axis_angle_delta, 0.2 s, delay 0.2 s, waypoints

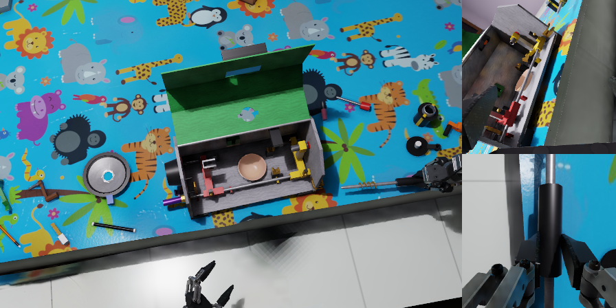R 439 -487 281, 20 33 -92, 98 -8 19, 23. L 280 70 306, 67 -74 -11, -52 -35 -78, 99. Camera 105 84 1605, 35 -6 -93, -17 -99 0

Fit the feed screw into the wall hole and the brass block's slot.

right position: -3.7 4.3 0.1; rotation: 0.33 0.77 -0.55 0.8; gripper: 0.0
left position: 0.0 0.0 0.0; gripper: 10.0
